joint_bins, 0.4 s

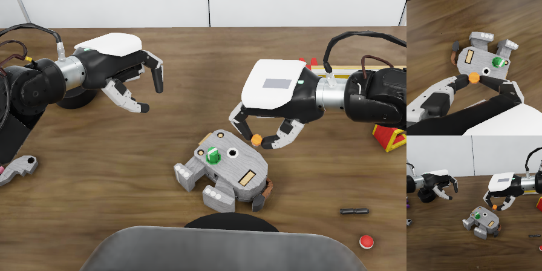R joints -74 -42 91 4 -4 -15 0, 440 -46 123, -18 27 -95, 40 90 18, 15, tips -5 125 180, -4 158 176, -14 122 115, -33 124 111, -52 127 109. L joints -39 35 -35 22 5 -6 -33, 532 129 120, -25 -53 -81, 84 -53 8, 28, tips 9 118 180, 8 166 176, 17 123 114, 36 124 110, 55 127 108. Camera -5 -6 864, 52 5 -85, 0 -100 -6

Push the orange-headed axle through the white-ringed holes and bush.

120 142 129 146 191 138 155 0 128 128 128 128 128 128 128 128 128 128 128 128 128 128 128 128 128 128 128 128 128 128 88 128 128 128 128 128 128 128 128 128 128 128 128 128 128 128
